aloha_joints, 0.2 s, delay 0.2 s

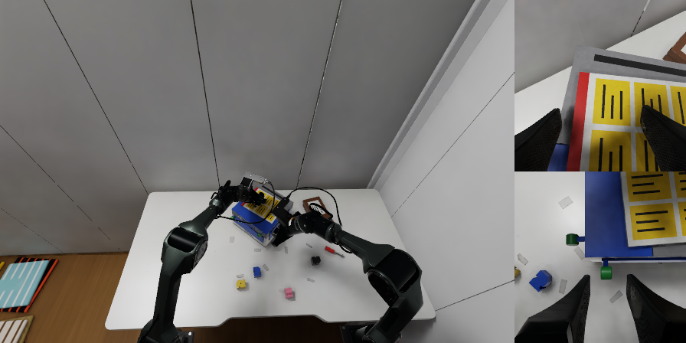R joints 32 105 -69 11 34 -25, 351 -48 154, 30 37 -88, 77 -64 -1, 36. L joints -23 128 -102 -19 28 18, 528 37 152, 53 -41 -74, -50 -86 11, 76. Camera -84 59 985, 67 -3 -74, -3 -100 2
[-0.400, 2.233, -1.772, -0.335, 0.491, 0.320, 0.76, 0.565, 1.828, -1.203, 0.197, 0.590, -0.428, 0.36]

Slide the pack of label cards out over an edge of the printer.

[-0.401, 2.244, -1.740, -0.373, 0.444, 0.362, 0.75, 0.565, 1.828, -1.203, 0.197, 0.590, -0.428, 0.35]
